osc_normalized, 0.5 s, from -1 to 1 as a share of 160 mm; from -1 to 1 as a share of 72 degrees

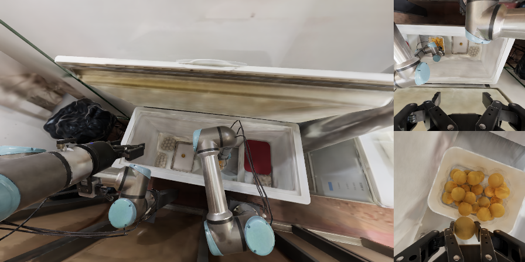R 443 -39 164, 0 0 -100, -94 -33 0, 44. L 263 201 1045, 49 -2 -87, 4 100 0, 87. Camera 172 -72 1448, 36 11 -92, 11 -99 -8

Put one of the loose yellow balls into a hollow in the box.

[0.142, -0.597, -0.131, 0.001, 0.000, -0.050, 0.92, 0.000, 0.000, 0.000, 0.000, 0.000, 0.000, -1.00]
